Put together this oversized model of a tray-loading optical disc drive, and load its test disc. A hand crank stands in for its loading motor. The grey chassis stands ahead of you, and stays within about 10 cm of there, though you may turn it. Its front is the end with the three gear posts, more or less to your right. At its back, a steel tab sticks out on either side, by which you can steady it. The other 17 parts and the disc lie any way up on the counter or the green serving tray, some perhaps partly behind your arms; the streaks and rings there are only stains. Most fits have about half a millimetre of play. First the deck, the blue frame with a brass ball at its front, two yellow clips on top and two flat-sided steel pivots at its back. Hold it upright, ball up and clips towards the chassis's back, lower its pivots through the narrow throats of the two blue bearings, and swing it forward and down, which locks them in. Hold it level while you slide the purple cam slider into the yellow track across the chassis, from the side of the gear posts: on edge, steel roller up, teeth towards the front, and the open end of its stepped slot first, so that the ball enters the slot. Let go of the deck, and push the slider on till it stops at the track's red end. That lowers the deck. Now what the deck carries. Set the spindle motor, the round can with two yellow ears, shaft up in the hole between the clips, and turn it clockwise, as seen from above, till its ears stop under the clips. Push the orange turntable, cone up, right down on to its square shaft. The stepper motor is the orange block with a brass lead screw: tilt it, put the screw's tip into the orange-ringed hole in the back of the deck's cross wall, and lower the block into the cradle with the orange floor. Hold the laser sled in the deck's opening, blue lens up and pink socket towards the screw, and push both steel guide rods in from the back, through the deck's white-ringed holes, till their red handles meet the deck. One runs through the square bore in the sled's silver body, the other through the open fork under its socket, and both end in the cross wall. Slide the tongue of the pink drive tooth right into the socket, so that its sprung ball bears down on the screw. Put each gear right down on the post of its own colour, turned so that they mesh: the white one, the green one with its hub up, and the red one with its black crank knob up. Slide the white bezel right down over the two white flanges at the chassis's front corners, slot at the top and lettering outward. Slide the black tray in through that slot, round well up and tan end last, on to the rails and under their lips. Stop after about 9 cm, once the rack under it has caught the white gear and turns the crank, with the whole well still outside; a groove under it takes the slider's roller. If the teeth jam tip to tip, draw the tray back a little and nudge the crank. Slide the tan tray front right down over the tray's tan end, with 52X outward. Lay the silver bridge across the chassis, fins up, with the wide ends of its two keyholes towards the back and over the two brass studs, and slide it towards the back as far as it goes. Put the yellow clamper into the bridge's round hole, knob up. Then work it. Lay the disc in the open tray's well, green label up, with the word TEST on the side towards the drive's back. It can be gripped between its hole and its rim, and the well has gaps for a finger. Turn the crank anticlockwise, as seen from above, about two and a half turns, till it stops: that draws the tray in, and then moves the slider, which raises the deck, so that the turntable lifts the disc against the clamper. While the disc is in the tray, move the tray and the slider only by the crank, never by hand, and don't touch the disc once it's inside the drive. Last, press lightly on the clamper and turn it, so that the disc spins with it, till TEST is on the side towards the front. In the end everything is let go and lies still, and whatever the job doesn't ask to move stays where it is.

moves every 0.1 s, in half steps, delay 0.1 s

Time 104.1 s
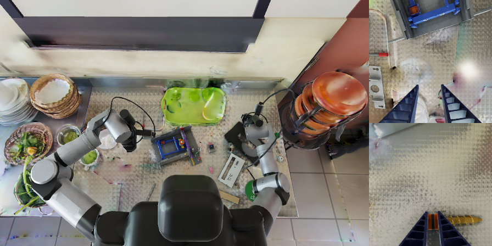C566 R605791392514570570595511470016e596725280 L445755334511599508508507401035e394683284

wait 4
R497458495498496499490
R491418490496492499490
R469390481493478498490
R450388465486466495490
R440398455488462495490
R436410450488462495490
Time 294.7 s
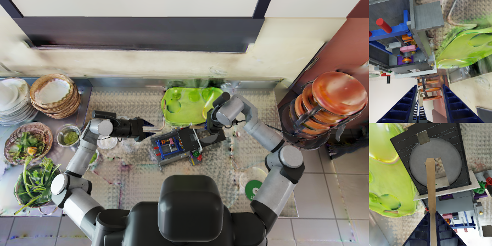C566 R536753357484598515488513402010e593687298 L464760357566571525485480597039e396715278

R550526519482566500491 L446532534547536540500
R557526521483568498491 L444534532543538543500
R556528519483566496491 L444532534540540546500
R555526522485566496491 L444534532538540546500
R555524522486566495491 L444532532536542547500
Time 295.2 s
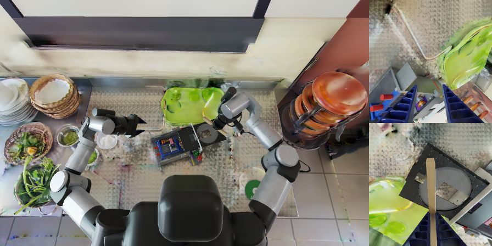C566 R548759362492599507436500423010e590690299 L451768365548581534530448580039e397712280

R554526520488568493491 L444534532533542550500
R545530516490558492491 L446532534529542551500
R538534513490544494491 L446534532527544551500
R522534507493524498491 L446534532523546552500
R506530501498506500491 L445536530519546553500
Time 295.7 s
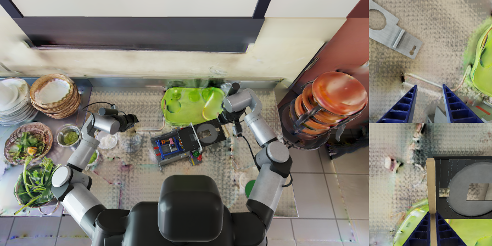C566 R559766367499600500407499464010e585691302 L437777373524587544580457541039e398710283

R500518498 L446532532515544554500
R501508496 L445534530511544555500
R500502498 L459526526508536543500
L467520518508526531500
L484510510504514516500
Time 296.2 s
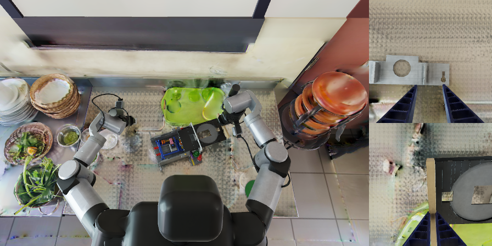C566 R560769367498600500406498465010e584693302 L424785381502587550600496502039e402710287

L494504501
hold
hold
hold
R500504498500500498491
R501506498497502497491
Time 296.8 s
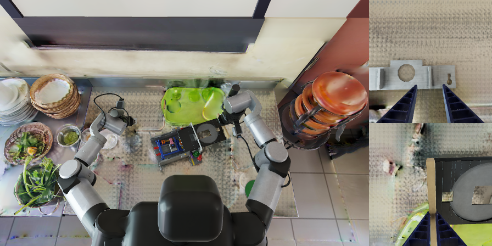C566 R560769367499600500406499465010e584693302 L422785381501586550600500498039e403710287

R500510498
R500508500
R500508498
R501508498
R500506498
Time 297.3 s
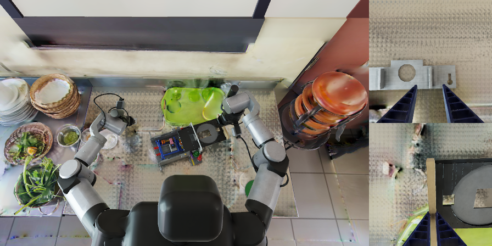C566 R560771367500600499406499466010e583694302 L422785381501586550600500498039e403710287

R500506498
R500508498
R500510498
R500510500
R500510500
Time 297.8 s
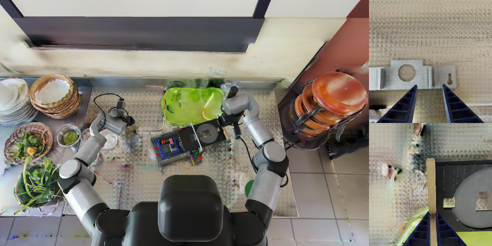C566 R560773366500600499406499466010e583695302 L422785381501586550600500498039e403710287

R500512500
R500512500
R500512500
R500512500
R500514500
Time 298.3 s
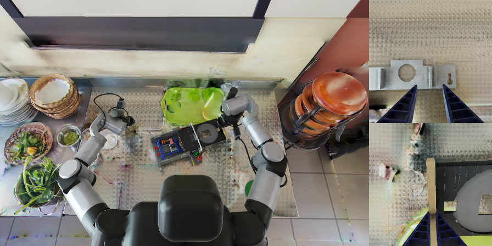C566 R560776366500600499406499466010e583696302 L422785381501586550600500498039e403710287

R500512498
R500508498
R500500500
hold
R500498500
hold
R500500498500500500514 L500500500500500500479
R500500498500500500507 L500500500500500500479
